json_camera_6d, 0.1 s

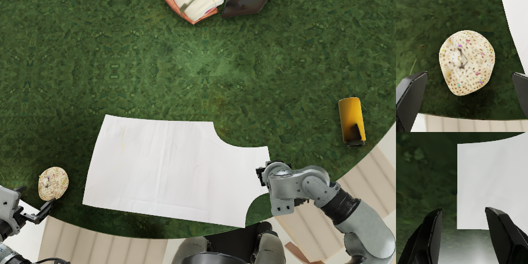R 178 92 805, 6 -4 100, -99 15 6, 39. L -399 158 812, 31 -48 82, 93 32 -17, 82. Camera 849, -10 -21 -97
{"right": {"position": [0.178, 0.092, 0.805], "rotation": [0.153, 0.988, 0.031, -0.987, 0.151, 0.063], "gripper": 0.039}, "left": {"position": [-0.399, 0.158, 0.812], "rotation": [0.179, -0.816, -0.549, 0.933, 0.319, -0.169], "gripper": 0.082}}

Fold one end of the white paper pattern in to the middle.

{"right": {"position": [0.182, 0.095, 0.817], "rotation": [0.153, 0.988, 0.031, -0.987, 0.151, 0.063], "gripper": 0.030}, "left": {"position": [-0.393, 0.151, 0.840], "rotation": [0.182, -0.828, -0.530, 0.935, 0.313, -0.168], "gripper": 0.082}}
